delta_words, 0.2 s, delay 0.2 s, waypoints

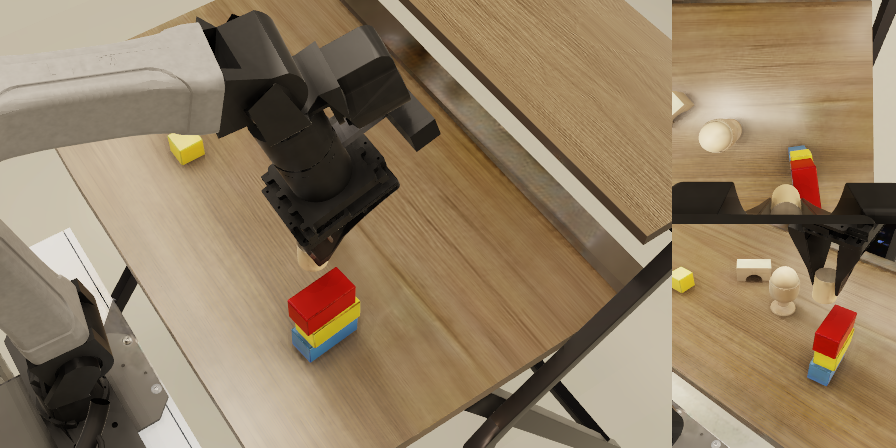R -25 768 503, 28 95 15, 53 -2 -85, 25. Camera 900, 0 82 57, 100 0 0

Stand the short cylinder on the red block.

R right 10 down 16 near 30 tipaway 1 ccw 8 close 25
